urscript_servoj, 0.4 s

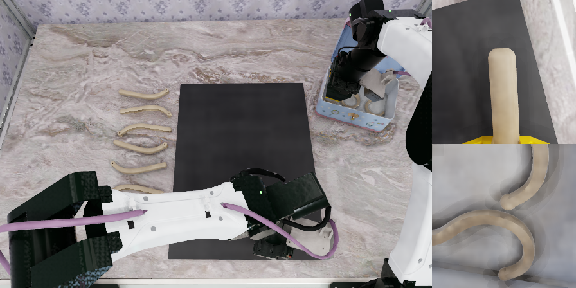R joints 1 129 105 -56 -8 107, 474 -274 47, 15 14 -98, -95 28 -11, 20. L joints -71 114 78 -34 12 32, 109 -126 47, -11 -38 -92, -96 27 0, 11. Camera 1 -1 704, 44 2 -90, 0 -100 -2
servoj([0.0168, 2.2541, 1.8320, -0.9824, -0.1446, 1.8693]) # right
rq_move(200) # right
servoj([-1.2388, 1.9905, 1.3645, -0.5878, 0.2174, 0.5599]) # left
rq_move(224) # left

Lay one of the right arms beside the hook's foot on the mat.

servoj([0.0309, 2.2709, 1.8281, -0.9933, -0.1279, 1.8446]) # right
rq_move(199) # right
servoj([-1.2397, 2.0155, 1.3671, -0.5444, 0.1930, 0.5296]) # left
rq_move(255) # left
